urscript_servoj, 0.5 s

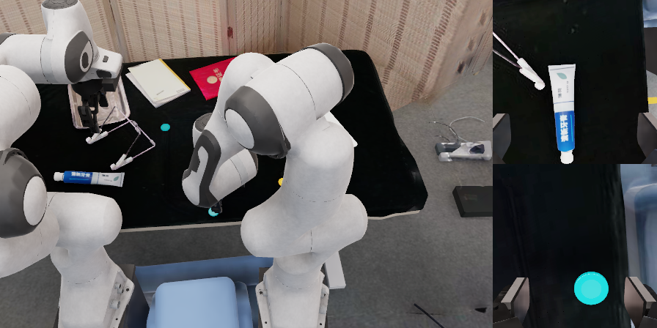R joints 12 -4 29 -171 1 168 85, 250 -49 56, 3 -2 -100, -100 1 -3, 64. L joints -1 -41 0 -155 0 113 45, 325 244 301, -2 -1 -100, -100 2 2, 85. Camera -498 -147 1190, 61 2 -79, 3 -100 0
servoj([0.2078, -0.0702, 0.5113, -2.9765, 0.0259, 2.9266, 1.4857]) # right
rq_move(63) # right
servoj([-0.0144, -0.7108, -0.0039, -2.6980, -0.0069, 1.9702, 0.7922]) # left
rq_move(0) # left

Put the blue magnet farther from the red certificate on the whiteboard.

servoj([0.1923, 0.1098, 0.4244, -2.9253, -0.3227, 3.0176, 1.7396]) # right
